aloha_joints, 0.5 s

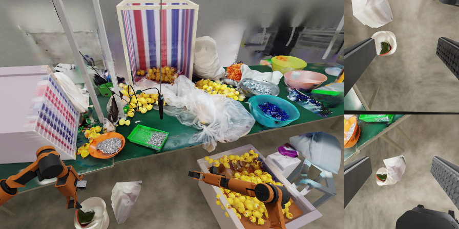R joints 100 -94 -88 -102 26 76 5, 455 -120 173, 56 47 -68, 7 -85 -53, 72. L joints -102 -58 131 -117 -33 103 31, 382 398 114, 0 0 -100, -98 -18 0, 73. Torso joints 30. Base. Head 0 39. Camera 52 0 874, 77 -1 -64, -1 -100 1
[-1.785, -1.020, 2.285, -2.042, -0.574, 1.793, 0.539, 1.00, 1.749, -1.643, -1.530, -1.780, 0.460, 1.328, 0.094, 0.99, 0.030, 0.000, 0.000, 0.000, 0.000, 0.685]

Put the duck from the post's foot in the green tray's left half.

[-1.786, -1.020, 2.285, -2.042, -0.574, 1.793, 0.539, 1.00, 1.749, -1.643, -1.530, -1.780, 0.460, 1.328, 0.094, 1.00, 0.030, 0.024, 0.004, -0.024, 0.000, 0.685]
